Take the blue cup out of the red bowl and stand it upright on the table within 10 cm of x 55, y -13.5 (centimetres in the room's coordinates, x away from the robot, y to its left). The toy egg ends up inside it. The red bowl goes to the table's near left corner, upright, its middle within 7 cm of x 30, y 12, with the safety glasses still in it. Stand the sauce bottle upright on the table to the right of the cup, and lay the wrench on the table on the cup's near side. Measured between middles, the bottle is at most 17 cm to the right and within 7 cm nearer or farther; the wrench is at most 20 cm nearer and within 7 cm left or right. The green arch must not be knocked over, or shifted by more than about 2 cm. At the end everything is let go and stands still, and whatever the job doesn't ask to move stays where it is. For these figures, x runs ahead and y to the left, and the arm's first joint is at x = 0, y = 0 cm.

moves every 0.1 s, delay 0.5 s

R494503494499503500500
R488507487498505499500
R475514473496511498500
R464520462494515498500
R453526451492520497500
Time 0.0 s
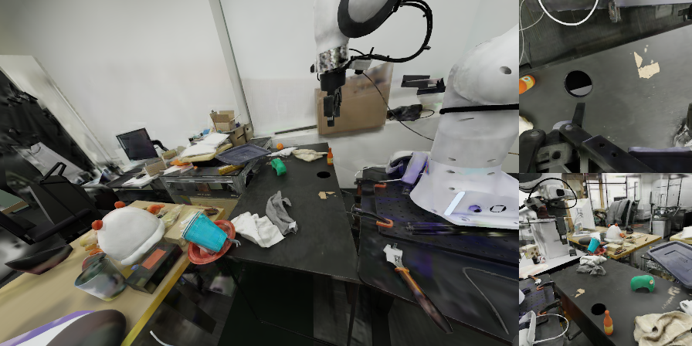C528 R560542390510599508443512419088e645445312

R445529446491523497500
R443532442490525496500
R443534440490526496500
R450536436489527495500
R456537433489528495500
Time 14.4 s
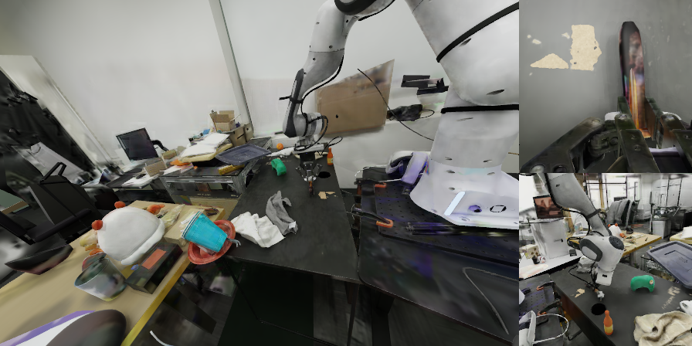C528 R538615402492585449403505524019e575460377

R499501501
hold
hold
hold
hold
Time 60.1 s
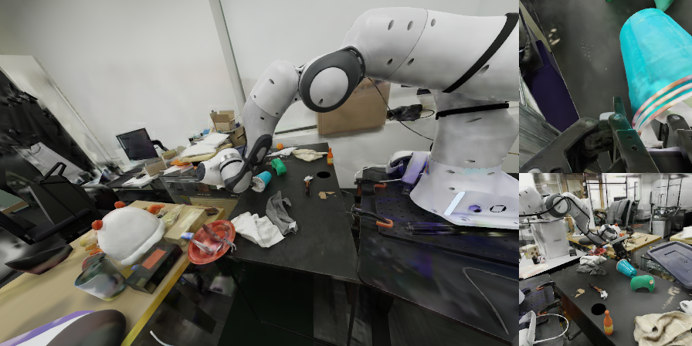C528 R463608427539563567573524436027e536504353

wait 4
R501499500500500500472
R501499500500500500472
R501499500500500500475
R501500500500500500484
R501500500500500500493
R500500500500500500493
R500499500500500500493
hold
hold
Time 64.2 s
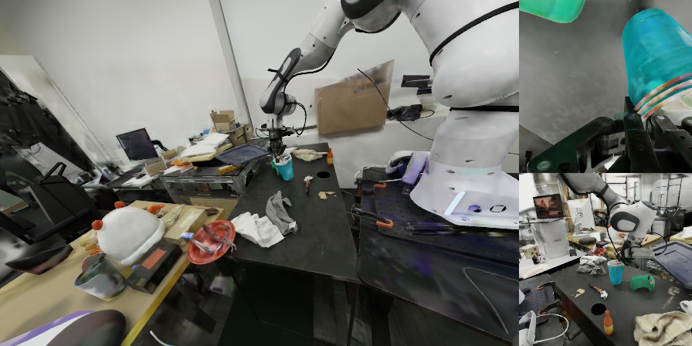C528 R503589430484589457569479431007e585465389

R487504517499501505493
R488503518500501505493
R488502518500501505493
R489501518500501505493
R489500518500502505493
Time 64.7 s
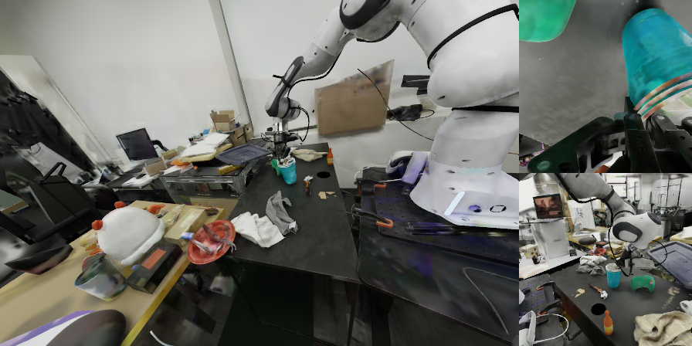C528 R505594429480584449571476433007e588469394

R489500518500502505493
R490500516500502504493
R493500513500501503493
R495499509
R498499504
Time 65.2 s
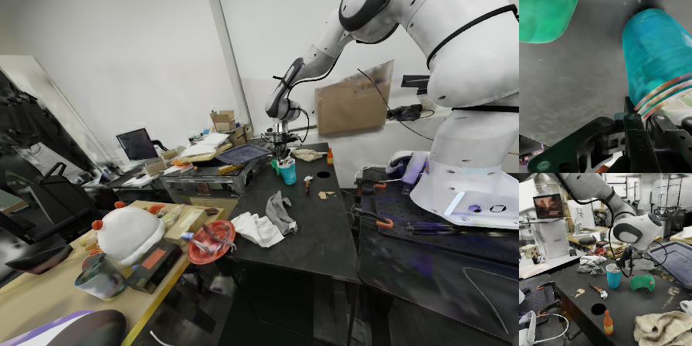C528 R504594429479583449571476434007e588470395

hold
R501499498
R501499497
R502499497
R502499498
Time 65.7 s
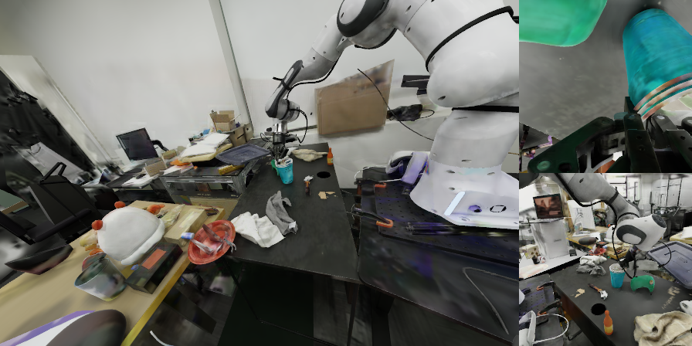C528 R502595434475583449571479432007e588473397

R502499499
R502499499
R502499499
hold
hold
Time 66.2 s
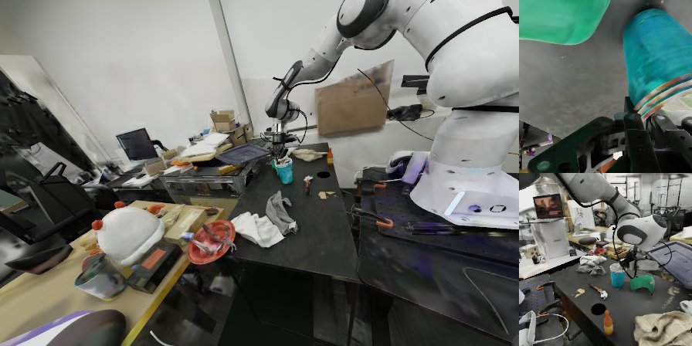C528 R501595434475582449571479433007e588473397

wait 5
R502499499500500500523
R502499499500500500523
R502499499500500500522
R501500500500500500513
R501500500500500500505
hold
hold
hold
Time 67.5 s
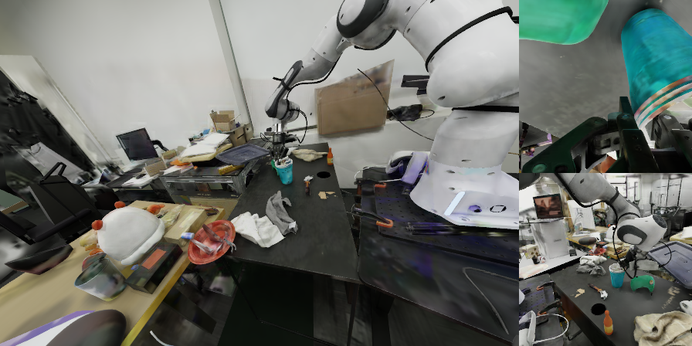C528 R501595433475582448571479433020e588473397

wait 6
R502493505
R504485509
R507470516501501499500
R509458522
R520448522505507495500
R531444520509512492500
R552455516511517488500
R570468510512519486500
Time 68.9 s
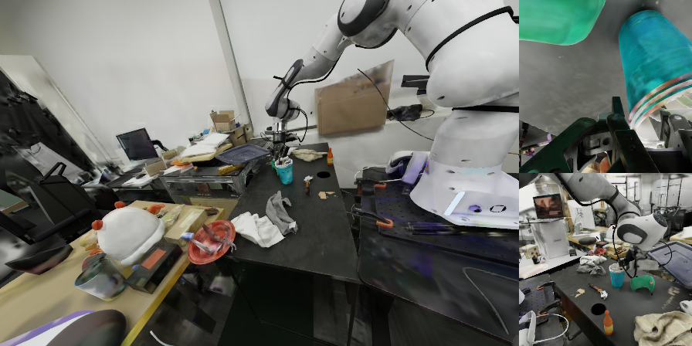C528 R503593434476582448571479433030e589471396

R582483509513520486500
R587494510514520486500
R588499510515520486500
R587501511515519486500
R584501512515519486500
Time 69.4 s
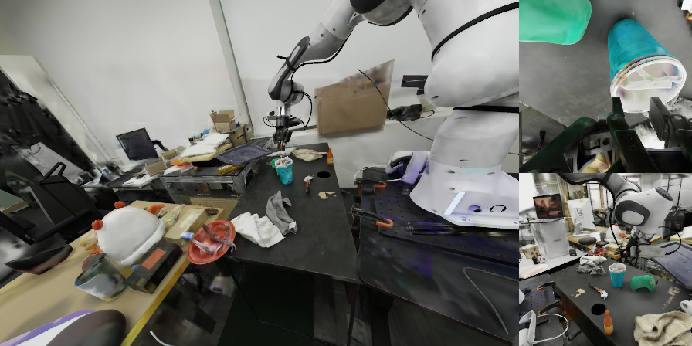C528 R513575443476587457563480425030e594461389

R583500513515519487500
R577501513515518487500
R573502513515517487500
R560504512514516488500
R549505512513514489500
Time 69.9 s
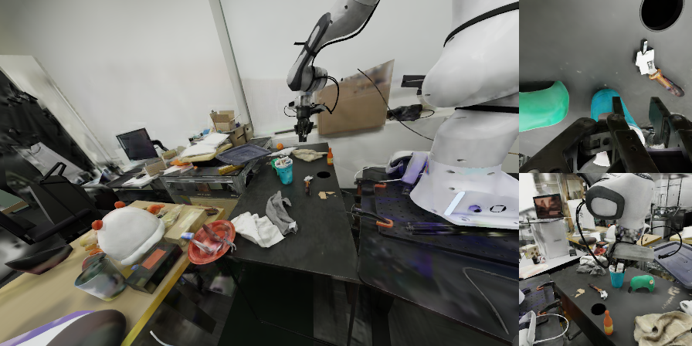C528 R546573447483595474542484411030e602447373

R533507511511512491500
R521509510510510493500
R509506509508507495500
R502502509506505497500
R498499510505503498500
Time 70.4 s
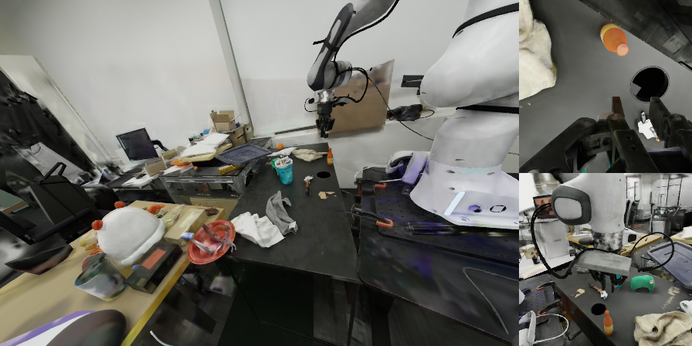C528 R575575450494599491521492402030e607442363

R497496511504502499500
R497496511504502499500
R497496511504502499500
R497497509503501499500
R497498506
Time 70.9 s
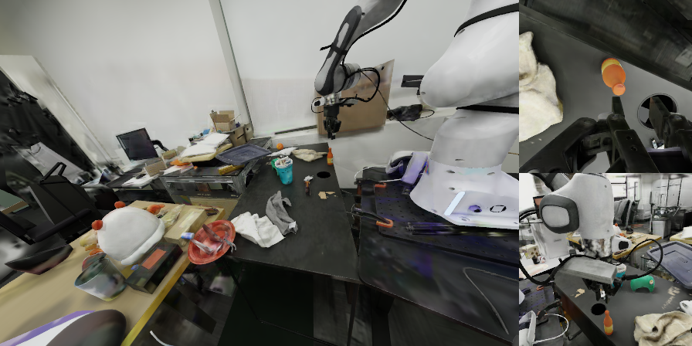C528 R583578450500600497512497401030e608441361

R497499504
R498500503
R498500502
R499500502
hold
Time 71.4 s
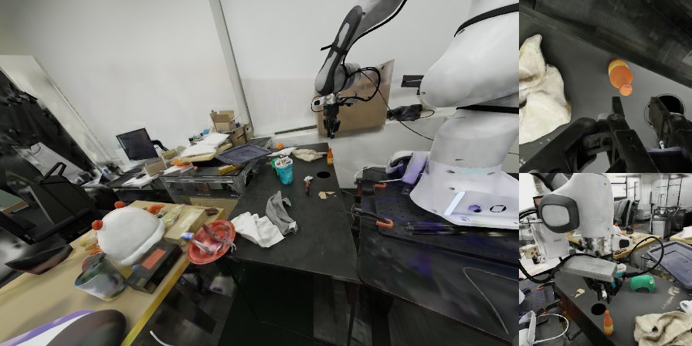C528 R583577452500600500510500401030e608441361

hold
hold
hold
hold
hold
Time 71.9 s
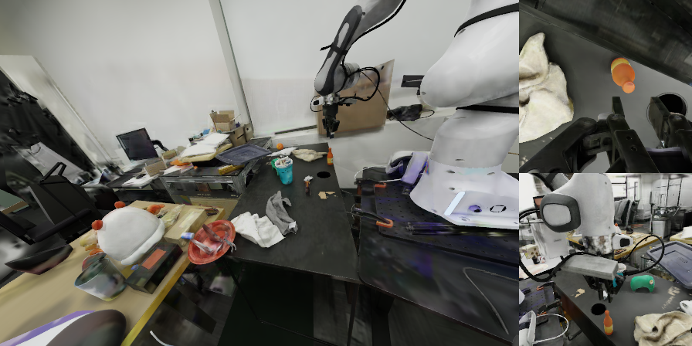C528 R582577453501600501510501401030e608441361

hold
hold
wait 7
R500509498500500500526
R500517497500500500526
R499530496500500500523
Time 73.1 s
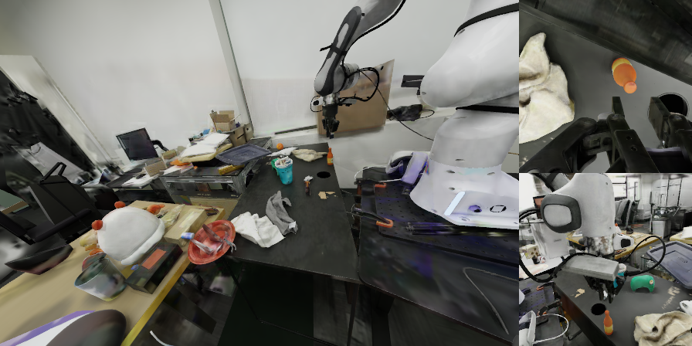C528 R582577453501600501510501401030e608441362

R498539496501499500514
R498546498502500500506
R499549498
R499536499
R500532500
R499527501
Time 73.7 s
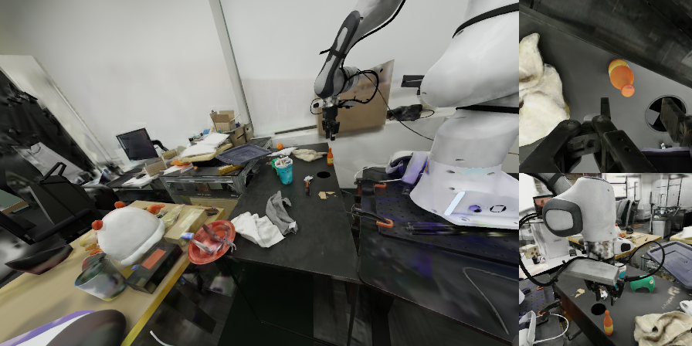C528 R582581452501600499511499401053e607442364

R499525502503501501500
R499523502
R499520502
R499516503
R498513504
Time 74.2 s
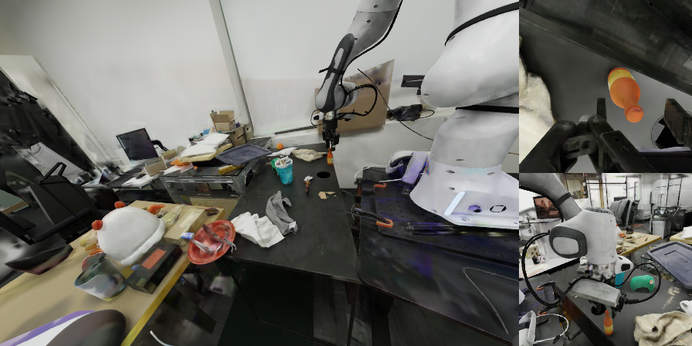C528 R582595451502600498512498401055e606447374

R498511504
R498510504
R498510504
R498510504
R498507504
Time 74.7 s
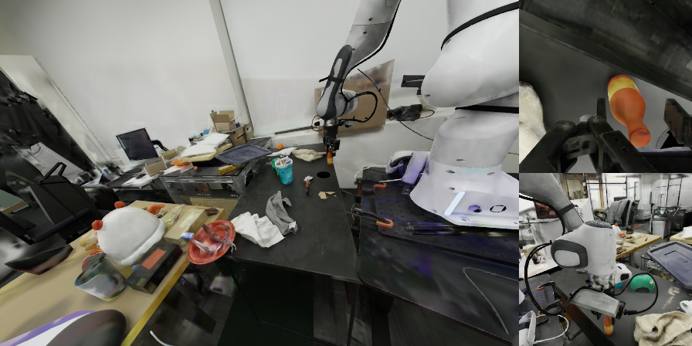C528 R583604451501600499512498401055e605451380

R498505503
R498502503
R498501503
R499500503
R499500503
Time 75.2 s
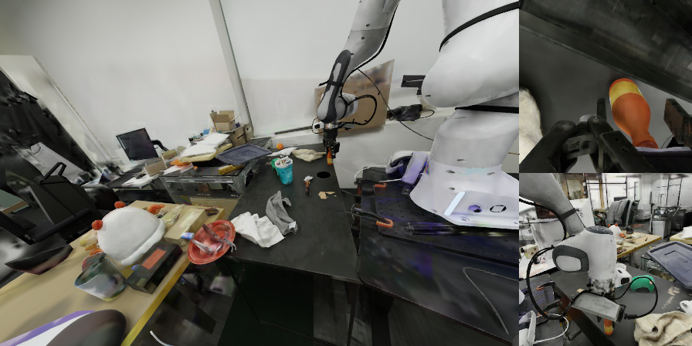C528 R582607451501600499512499401055e605452382

R499501502
hold
hold
R501500498
R501499497
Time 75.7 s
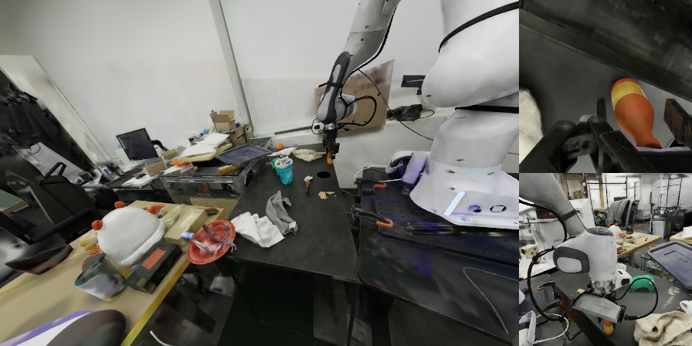C528 R582608451501600500511499401055e605453383

R501499497
R501499498
R501498499
R501498499
R500498499
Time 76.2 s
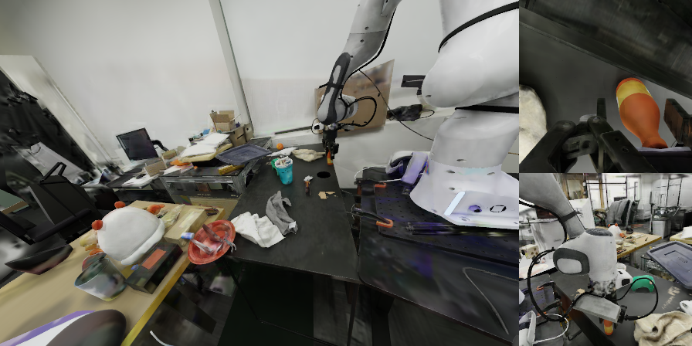C528 R582608452501600501511501401055e605453384

R500498499
R500498500
R500498500
R500498500
R500498500
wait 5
R500500499500500500460
R500500499500500500460
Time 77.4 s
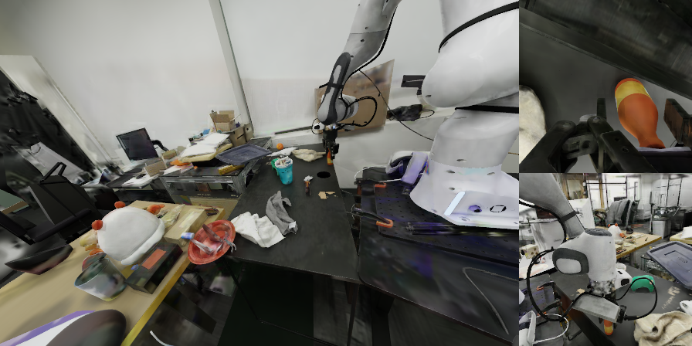C528 R582608452501600501511501401055e605453383

R500500500500500500460
R500500500500500500460
R500500500500500500466
R500500500500500500469
R500500500500500500469
R500500500500500500469
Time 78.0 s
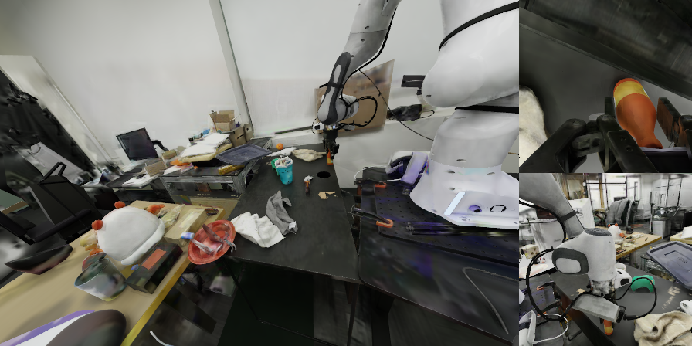C528 R582608452501600501511501401039e605453383

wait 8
R499491500
R499481500
R482474500
R465469498
R440476496
R423485497
R414494499
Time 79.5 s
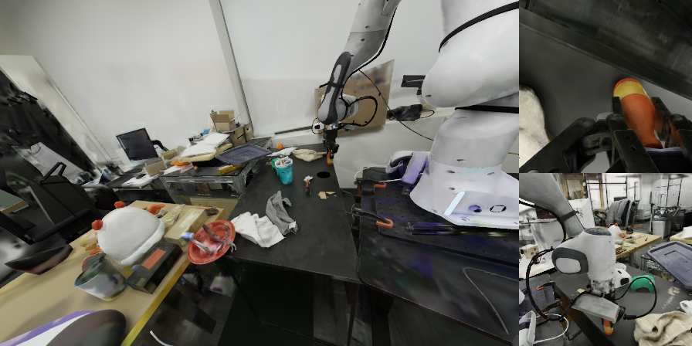C528 R582608452501600502511502401031e604453382

R412500502497501499490
R418505505497502499490
R424509508497502499490
R438516510497502499490
R450522510497501499490
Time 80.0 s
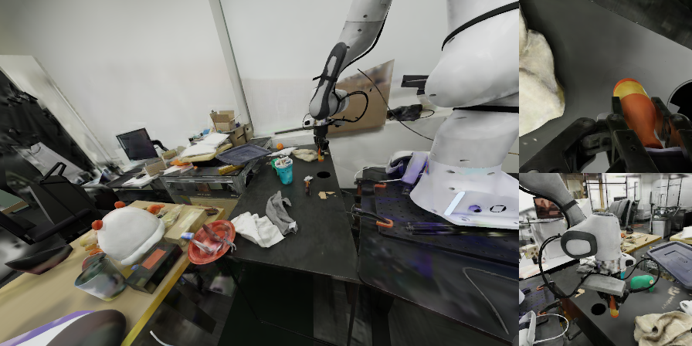C528 R565599451500600503511503401031e600450377

R468527510497501499490
R481530509497501499490
R491530508497501499490
R494528508
R495525508
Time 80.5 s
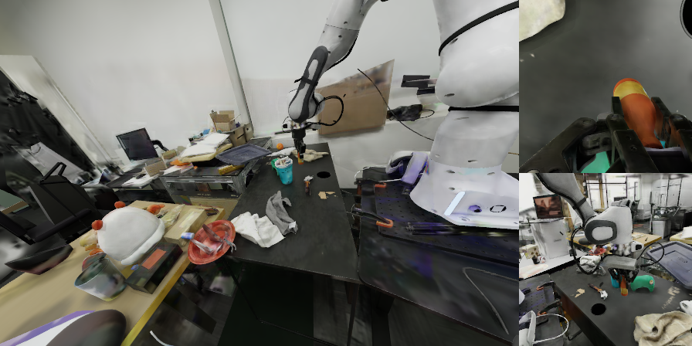C528 R536597450500600503510503401031e591453379

R495524508
R494519508
R494515508
R494512507
R494510507
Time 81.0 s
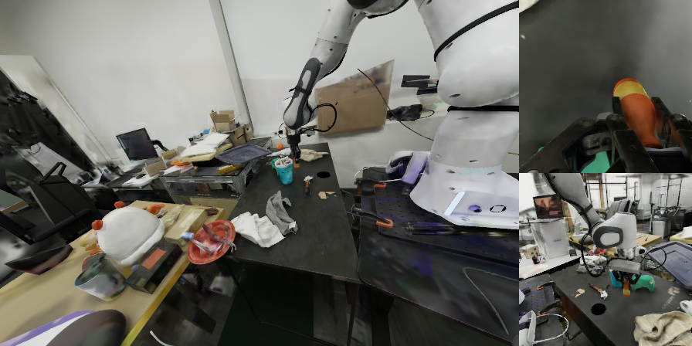C528 R531604450501600501510501400031e586459384

R494510507
R495509506
R497507504
R498504502
R500504500
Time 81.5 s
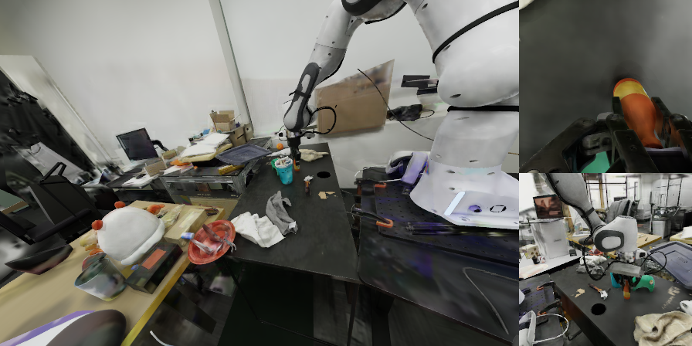C528 R531607451501600501509500400031e586461385

R501504499
R501504498
R501504498
R501502499500500500525
R501500500500500500525
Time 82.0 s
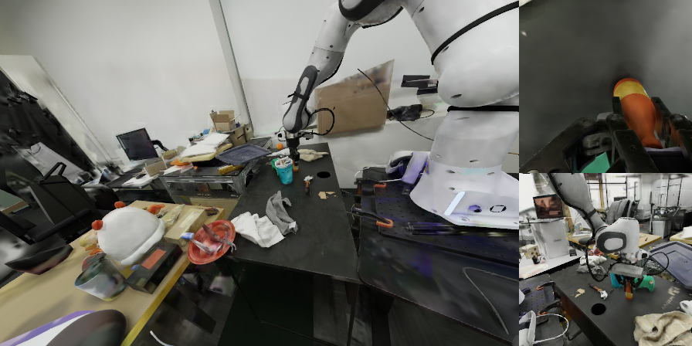C528 R530608453500600501509501400031e585463387

R501500500500500500525
R501499500500500500518
R500487500500500500509
R500476501
R500460500
R501446497
